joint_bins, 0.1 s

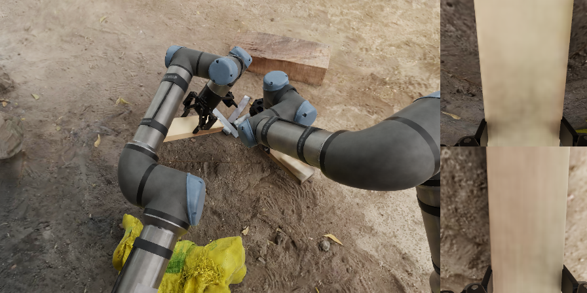R joints -62 -136 -87 -59 90 -6, 624 -208 56, -18 -10 -98, 56 -83 -2, 67. L joints -111 -176 2 -133 116 25, 690 104 129, -34 61 -71, -84 -54 -7, 74. Camera 70 -4 1056, 49 0 -87, -4 -100 -2

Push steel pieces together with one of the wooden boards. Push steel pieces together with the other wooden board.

128 129 127 128 128 128 78 128 129 126 125 128 128 97
